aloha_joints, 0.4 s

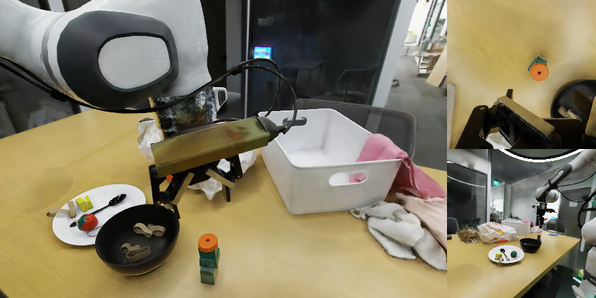R joints -30 -22 8 -143 1 126 -66, 407 -168 164, 5 -6 -100, -68 73 -8, 89. Camera 114 -328 457, 82 33 -47, 36 -93 -2
[-0.522, -0.387, 0.142, -2.490, 0.018, 2.205, -1.158, 1.00]

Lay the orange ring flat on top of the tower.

[-0.526, -0.376, 0.149, -2.476, 0.014, 2.190, -1.138, 1.00]
